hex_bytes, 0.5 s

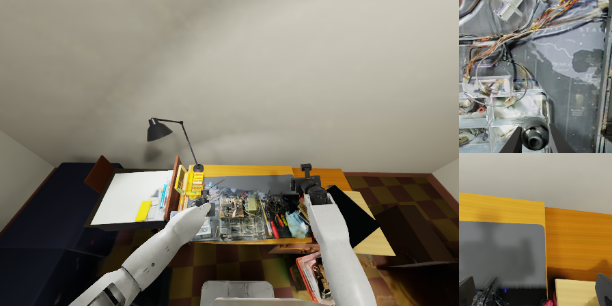R 377 737 429, 13 63 76, 98 -19 -1, 89. L -124 901 320, -3 96 27, 100 1 8, 19. Base. Camera 966, 0 77 63, 100 0 0

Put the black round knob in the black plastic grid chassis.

80080080080080080001B6FFAF46097B28028D1EB2800800800
